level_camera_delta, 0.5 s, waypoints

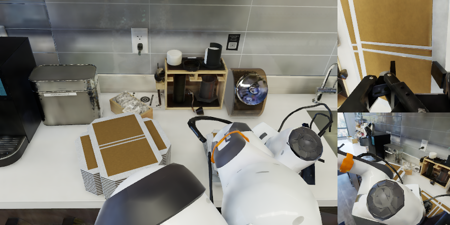R 288 661 596, 5 81 58, -12 58 -81, 56. Camera 777, 1 62 79, 100 -2 0

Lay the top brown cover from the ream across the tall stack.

R497527477509489496499
